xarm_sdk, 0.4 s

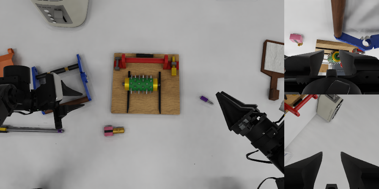R 279 -173 269, 75 64 -15, -27 51 82, 37. L 309 201 63, 16 -75 -64, 97 25 -4, 32. Camera 160 5 759, 24 0 -97, 2 -100 0
right.set_servo_cartesian([278.8, -172.9, 268.9, 100.3, 33.4, 136.0])
right.set_gripper_position(358)
left.set_servo_cartesian([308.9, 200.5, 62.9, -176.1, 50.2, 107.3])
left.set_gripper_position(308)

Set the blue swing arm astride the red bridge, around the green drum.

right.set_servo_cartesian([278.7, -172.7, 268.9, 100.4, 33.4, 136.1])
right.set_gripper_position(366)
left.set_servo_cartesian([349.0, 229.8, 76.5, -173.1, 44.6, 110.3])
left.set_gripper_position(305)
